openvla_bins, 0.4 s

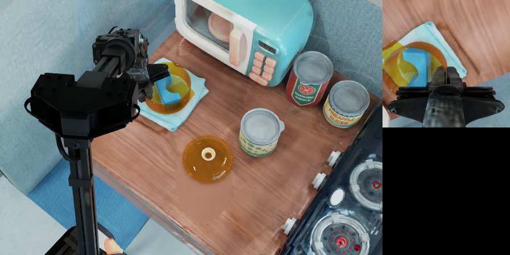R -83 -60 968, 6 41 91, -92 38 -11, 4. Camera 900, 0 -41 -91

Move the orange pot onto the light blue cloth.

128 127 131 126 129 129 0
